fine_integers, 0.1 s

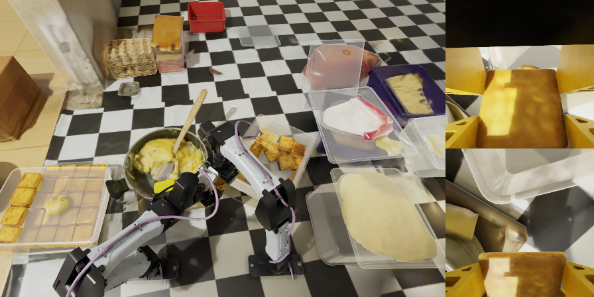R 287 -35 192, -1 -1 -100, -71 -70 1, 58. L 260 -9 184, 61 -62 -49, -71 -71 1, 60. Camera -108 -17 967, 55 -3 -83, -3 -100 1
28703,-3518,19190,28871,-12108,-155,5839,26034,-868,18398,22398,-9190,12999,5967

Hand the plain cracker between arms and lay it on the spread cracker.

28678,-3539,19191,28859,-12103,-164,5604,26048,-859,18407,22404,-9185,13008,5582
